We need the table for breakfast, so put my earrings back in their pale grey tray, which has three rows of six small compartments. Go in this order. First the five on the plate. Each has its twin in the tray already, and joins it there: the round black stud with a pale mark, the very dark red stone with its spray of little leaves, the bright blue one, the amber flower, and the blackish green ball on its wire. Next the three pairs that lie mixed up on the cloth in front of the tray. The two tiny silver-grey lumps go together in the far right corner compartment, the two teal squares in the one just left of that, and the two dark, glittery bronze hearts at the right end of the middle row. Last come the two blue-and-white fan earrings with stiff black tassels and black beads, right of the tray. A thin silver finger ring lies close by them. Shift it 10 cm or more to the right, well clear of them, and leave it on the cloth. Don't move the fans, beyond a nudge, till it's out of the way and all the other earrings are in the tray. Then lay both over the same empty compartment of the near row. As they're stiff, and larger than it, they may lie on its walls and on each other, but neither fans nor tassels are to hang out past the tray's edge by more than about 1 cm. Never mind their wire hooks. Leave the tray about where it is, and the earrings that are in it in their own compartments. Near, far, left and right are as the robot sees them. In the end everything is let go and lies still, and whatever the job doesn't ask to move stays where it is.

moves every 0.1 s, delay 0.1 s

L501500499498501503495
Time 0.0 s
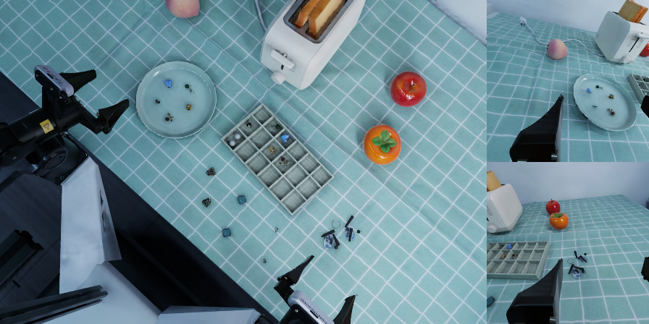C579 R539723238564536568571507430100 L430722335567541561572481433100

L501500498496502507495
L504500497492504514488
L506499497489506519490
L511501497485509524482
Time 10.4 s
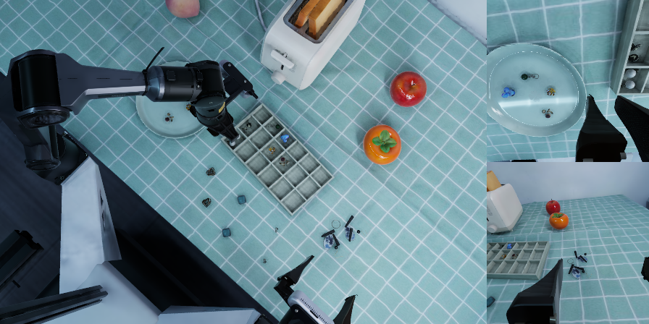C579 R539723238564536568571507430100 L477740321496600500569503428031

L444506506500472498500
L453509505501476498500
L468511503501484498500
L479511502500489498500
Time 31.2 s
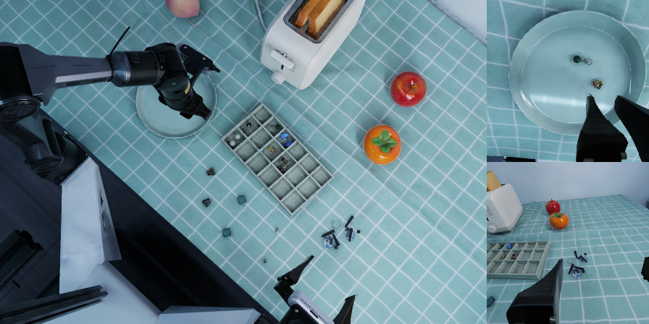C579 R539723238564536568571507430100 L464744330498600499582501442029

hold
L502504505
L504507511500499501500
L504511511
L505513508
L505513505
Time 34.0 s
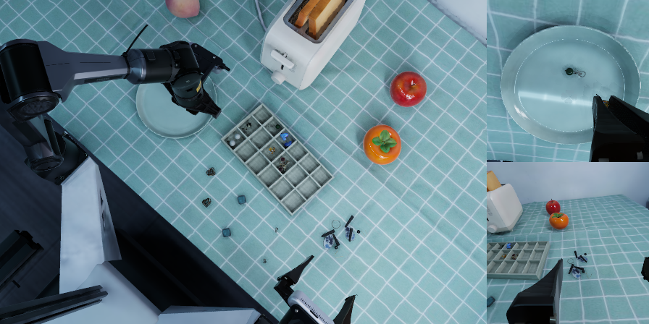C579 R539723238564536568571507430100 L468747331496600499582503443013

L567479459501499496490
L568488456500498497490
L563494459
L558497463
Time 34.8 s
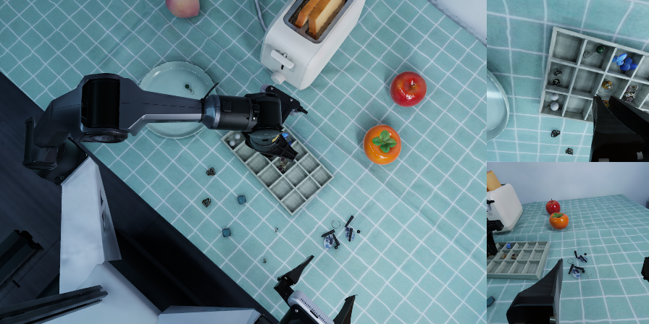C579 R539723238564536568571507430100 L508744306501600499582499443013

L510501493
L506500497
L504496498
L504494499501499497490
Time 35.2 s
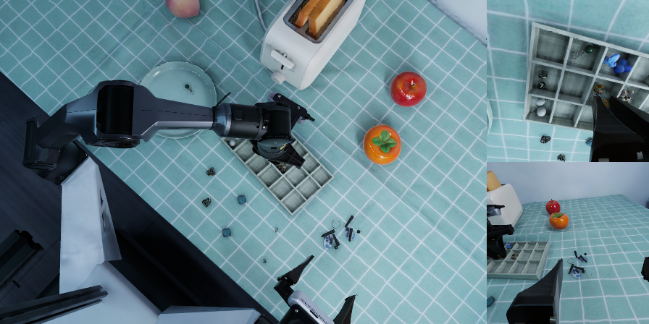C579 R539723238564536568571507430100 L511747304500600499582500443013

L503492499501499497490
L503492498
L504491498
L505491498501500497490
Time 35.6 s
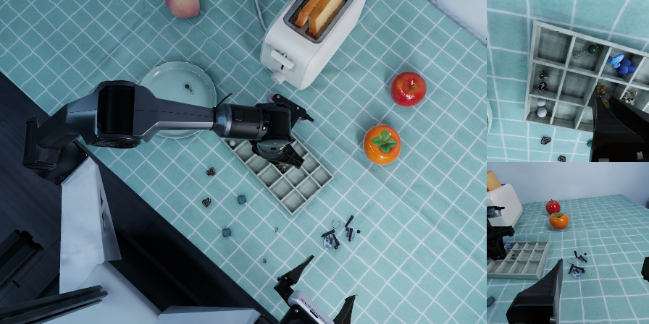C579 R539723238564536568571507430100 L510748305499600499583500444013

L504491499
L504492499
L504493500
L503495500
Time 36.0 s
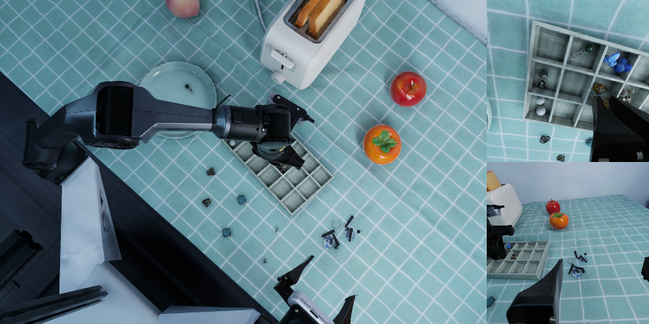C579 R539723238564536568571507430100 L511747304500600500583500444013

L502497500
hold
hold
hold
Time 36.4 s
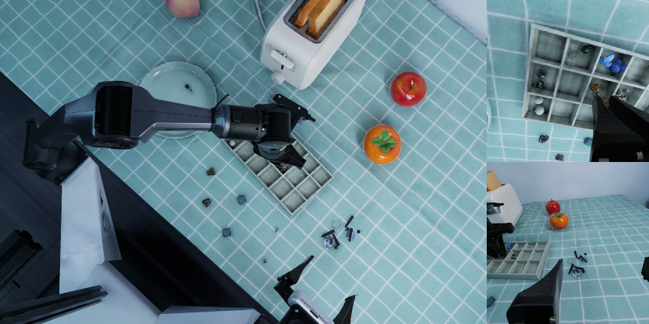C579 R539723238564536568571507430100 L511746304502600500583499444013

hold
L499500500500500500514
L499500500500500500507
hold
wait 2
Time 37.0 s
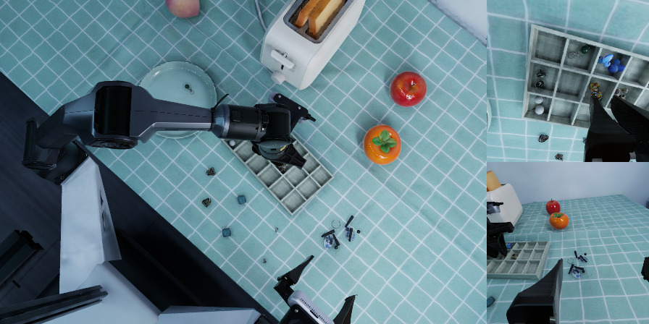C579 R539723238564536568571507430100 L511745304502600500583498444020

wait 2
L498494501500501501500
L497486502500502500500
L487484511500512501500
L477485520500522501500
L466491528500533502500
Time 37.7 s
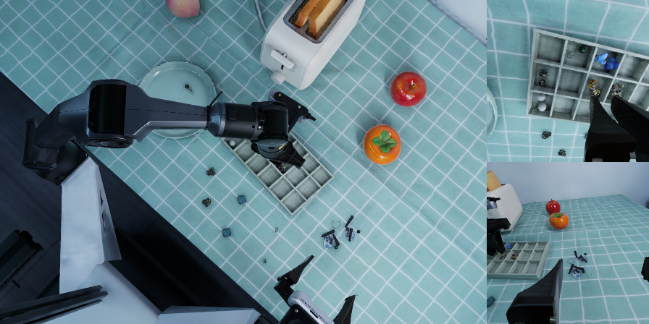C579 R539723238564536568571507430100 L510742305504600500579497438020

L461496535501538502500
L461498535500542502500
L463498534500543501500
L463499534500544501506
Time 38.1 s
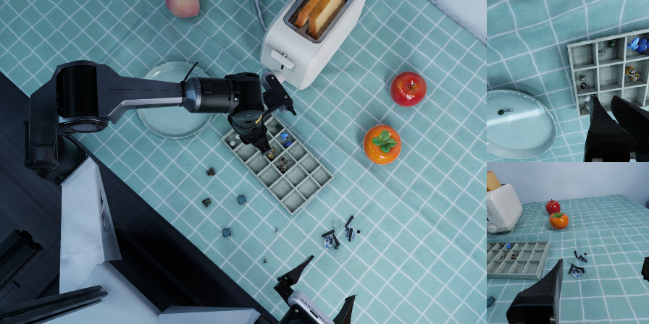C579 R539723238564536568571507430100 L497739317500600501546501411020

L463501533500544500506
L462502533499544500505
L462503533499544500500
L463504533499543501500
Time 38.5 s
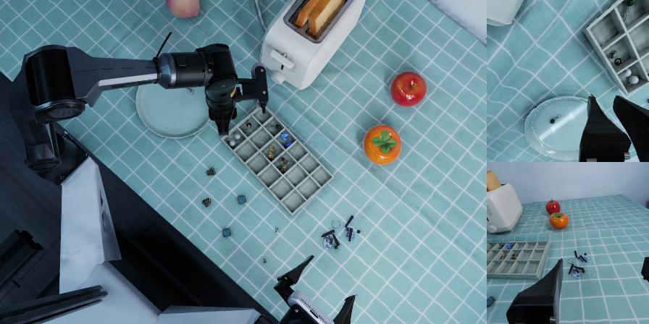C579 R539723238564536568571507430100 L485739328499600501499501400026

L463505533500543501500
L466506530500539500500
L467508529500537500500
L472509525500531500500
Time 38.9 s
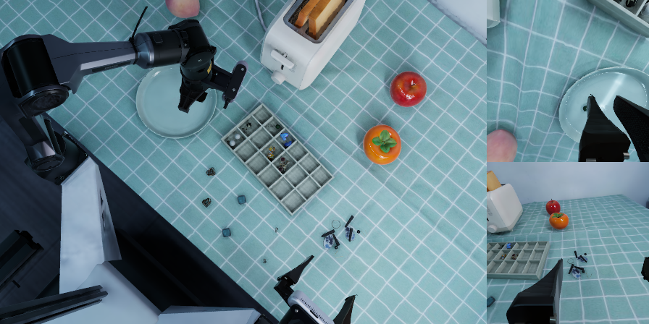C579 R539723238564536568571507430100 L473740339498600500455500411027

L476510522500526501500
L482511516500518501500
L486511512500513501500
L491508507500507500500
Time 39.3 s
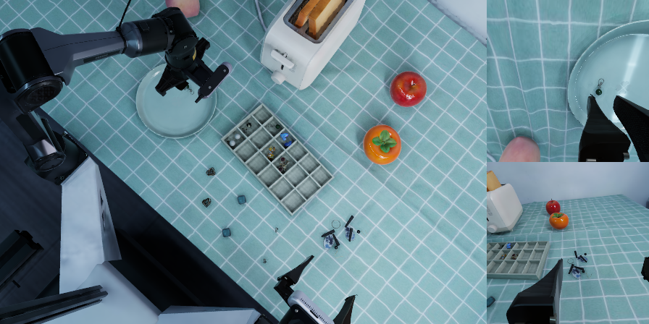C579 R539723238564536568571507430100 L466743345498600501432499426027

L495505504499503500500
L497503502
L498502501
L498502501
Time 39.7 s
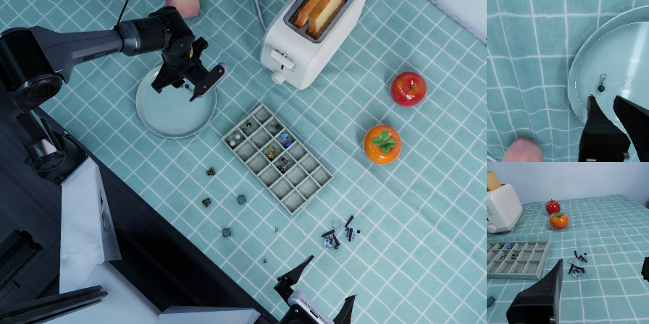C579 R539723238564536568571507430100 L465744347498600501429500429027

L498502501
L498502500
L499502499
L500502499
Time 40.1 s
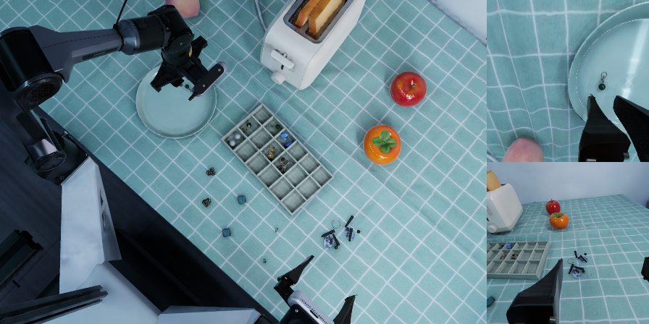C579 R539723238564536568571507430100 L465744347499600501429500430027

L500501499
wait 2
L502504495
L505507491
L505512491
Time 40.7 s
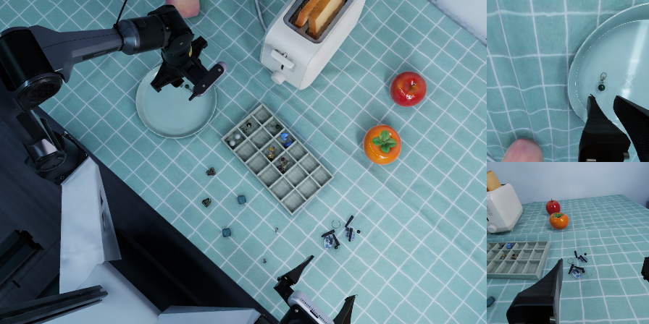C579 R539723238564536568571507430100 L465745347499600501429499429027

L504515493
L502516496
L502515497
L502511498
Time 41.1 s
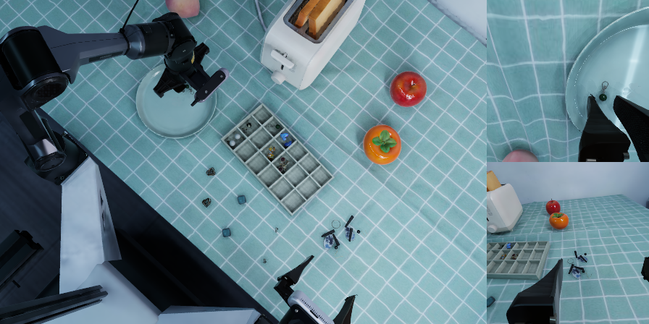C579 R539723238564536568571507430100 L465749345498600500429499430027

L502507497
L501504497
L501502497
L501502498
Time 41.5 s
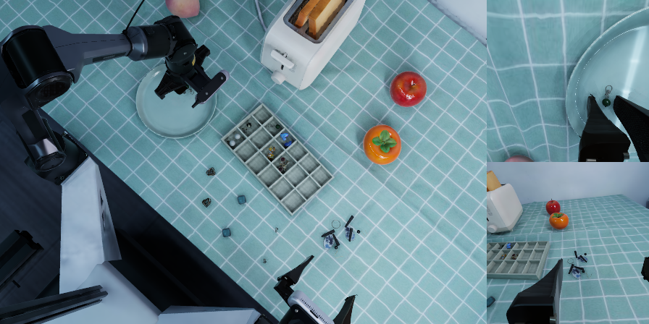C579 R539723238564536568571507430100 L465751345498600500429499430027

L501502497
L501502497
L501502498
L501502498
L500501498
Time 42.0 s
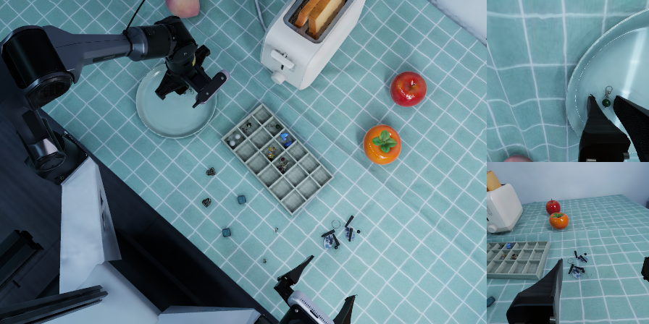C579 R539723238564536568571507430100 L466751345499600501430499429027

L500501499500501501473
L500501499500501501473
L498501498500501501487
L497501499500500501492
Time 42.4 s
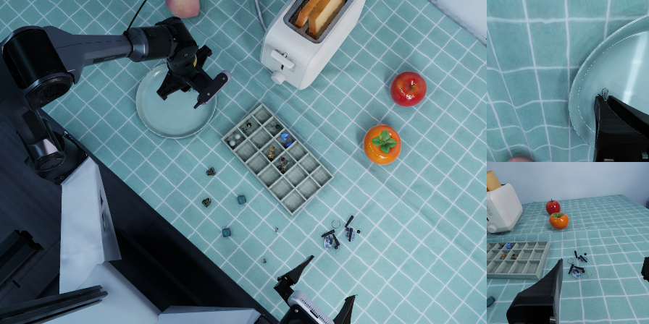C579 R539723238564536568571507430100 L467751345500600501429501429008

L497501499500500501492
L497501499500500501492
L497492499
L498483499
